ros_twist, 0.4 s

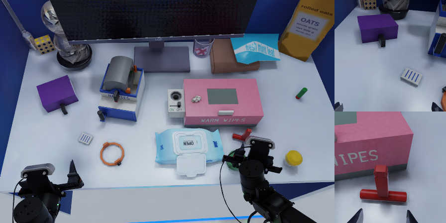R 273 -280 73, 86 -24 -45, -28 -96 -2, 42. L 231 314 103, 95 5 -32, 8 -99 7, 88. Camera 7 20 851, 46 -5 -89, -6 -100 2

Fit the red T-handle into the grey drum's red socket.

right_twist: {linear: {x: 0.014, y: 0.017, z: -0.013}, angular: {x: -0.02, y: 0.09, z: -0.08}}
right_gripper: {position: 0.042}
left_twist: {linear: {x: 0.000, y: 0.000, z: 0.000}, angular: {x: 0.00, y: 0.00, z: 0.00}}
left_gripper: {position: 0.088}
